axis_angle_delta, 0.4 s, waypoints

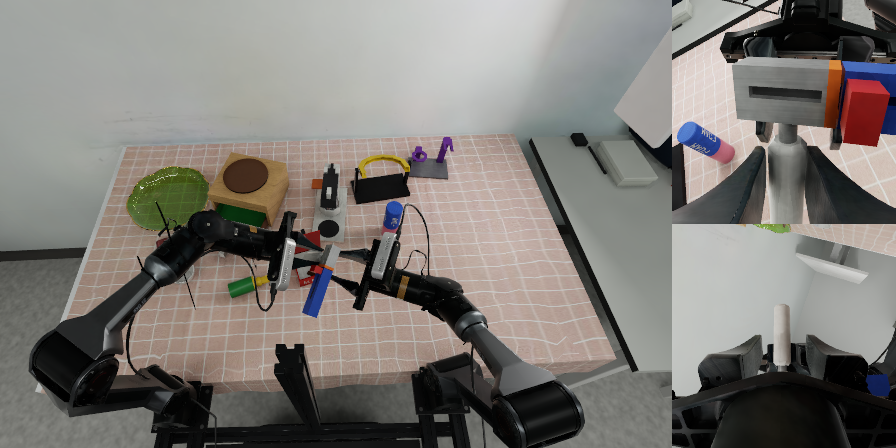R 195 -65 267, 40 92 -6, -89 36 -29, 43. L 203 -25 292, 3 -84 -55, -89 22 -39, 21. Camera -158 -44 950, 55 -3 -83, -6 -100 0

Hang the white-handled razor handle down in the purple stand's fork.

right position: 2.6 4.0 -1.5; rotation: 0.09 0.64 -0.77 2.3; gripper: 4.4
left position: 0.1 0.0 0.0; rotation: -0.10 0.57 0.82 0.5; gripper: 0.8
